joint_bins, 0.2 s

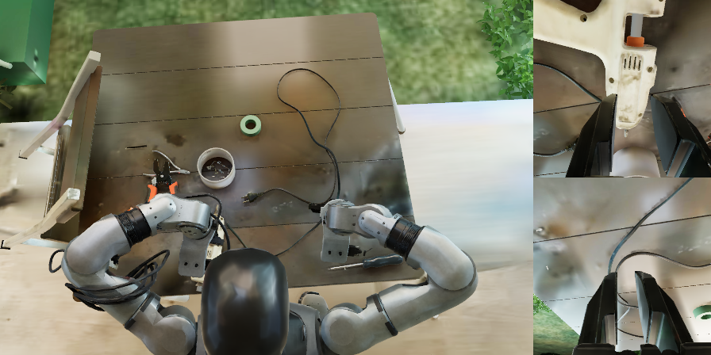R joints -115 -88 98 -33 -13 -23 66, 236 -154 98, 24 -3 -97, 14 99 0, 13. L joints -122 71 -107 -23 -6 -40 -73, 189 118 85, -8 4 -100, 16 99 3, 26. Camera 33 -22 976, 31 1 -95, -2 -100 -1

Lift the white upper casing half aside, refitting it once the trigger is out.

128 128 128 128 128 128 128 38 133 124 127 126 135 133 132 209
